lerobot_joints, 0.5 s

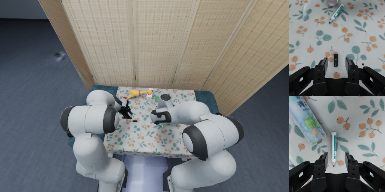R joints 10 3 10 -147 -1 149 96, 424 -97 118, 0 0 -100, -87 50 0, 35. L joints -8 8 10 -142 -53 132 91, 447 166 117, -2 -58 -82, -100 3 1, 38. Camera -90 28 1098, 62 2 -79, 6 -100 2
{"right_j1.pos": 10.2, "right_j2.pos": 2.6, "right_j3.pos": 9.7, "right_j4.pos": -146.8, "right_j5.pos": -1.0, "right_j6.pos": 149.4, "right_j7.pos": 95.5, "right_grip.pos": 42, "left_j1.pos": -7.9, "left_j2.pos": 8.0, "left_j3.pos": 9.6, "left_j4.pos": -141.5, "left_j5.pos": -53.4, "left_j6.pos": 132.1, "left_j7.pos": 91.4, "left_grip.pos": 45}

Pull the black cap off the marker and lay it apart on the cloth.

{"right_j1.pos": 10.2, "right_j2.pos": 3.0, "right_j3.pos": 9.7, "right_j4.pos": -146.4, "right_j5.pos": -1.1, "right_j6.pos": 149.4, "right_j7.pos": 95.7, "right_grip.pos": 42, "left_j1.pos": -7.9, "left_j2.pos": 8.2, "left_j3.pos": 9.6, "left_j4.pos": -141.4, "left_j5.pos": -53.4, "left_j6.pos": 132.3, "left_j7.pos": 91.5, "left_grip.pos": 45}
